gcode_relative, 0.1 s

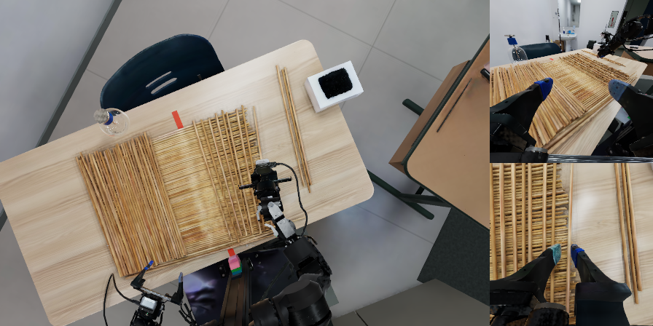R 327 -209 54, 62 -15 -77, -23 -97 1, 14. L 151 188 135, 72 -70 3, -70 -72 3, 91. Camera 314 -139 1356, 4 -2 -100, -39 -92 0

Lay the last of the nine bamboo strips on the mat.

T1 G91 G1 X-0.6 Y-0.3 Z-3.3 A0.0 B0.0 C0.0 S12.8
